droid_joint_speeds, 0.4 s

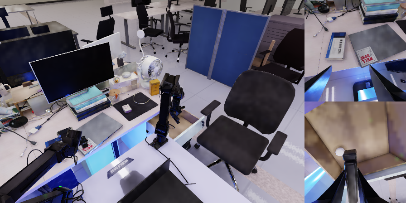R joints -68 103 53 -37 -3 -46, 116 -568 196, 0 -1 -100, -35 -94 1, 24. L joints -54 51 36 -35 -35 -32, 216 164 367, 73 -11 -67, -16 -99 -1, 86. Camera -497 217 1124, 59 -52 -62, -67 -75 0

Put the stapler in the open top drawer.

[-0.11, 0.31, -0.02, 0.33, -0.01, -0.44, 0.96, 0.00, 0.00, 0.00, 0.00, 0.00, 0.00, 0.00]
